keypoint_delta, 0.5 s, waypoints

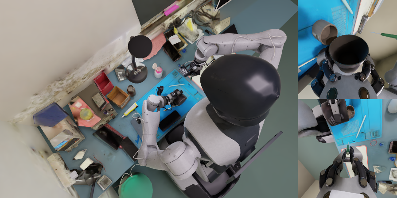R 275 1097 464, -15 94 -31, -43 22 88, 12. L 201 1215 351, 77 53 34, 35 -81 48, 94. Camera 1296, -1 96 27, 100 1 0

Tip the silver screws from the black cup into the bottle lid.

R500500500495503510505498490 L490495474467549501465481574
